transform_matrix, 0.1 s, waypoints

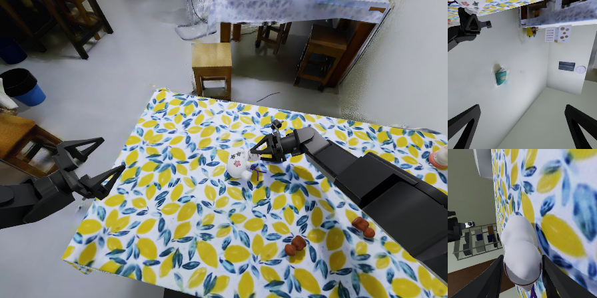R 555 -81 58, -7 91 -42, 3 -42 -91, 44. L 449 300 234, 70 -72 -4, 72 69 4, 99. Base. Camera 219 24 646, 52 1 -86, 1 -100 0
right matrix: 0.997 0.029 -0.068 0.555 0.074 -0.416 0.907 -0.081 -0.002 -0.909 -0.417 0.058; gripper: 0.044
left matrix: -0.002 0.718 0.696 0.449 0.057 0.695 -0.717 0.300 -0.998 0.038 -0.042 0.234; gripper: 0.099
base: 0.000 0.000 0.000

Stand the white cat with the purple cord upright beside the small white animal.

right matrix: 0.997 0.022 -0.073 0.552 0.076 -0.438 0.896 -0.078 -0.012 -0.899 -0.439 0.061; gripper: 0.000
left matrix: -0.005 0.721 0.693 0.449 0.040 0.692 -0.720 0.299 -0.999 0.024 -0.032 0.233; gripper: 0.100
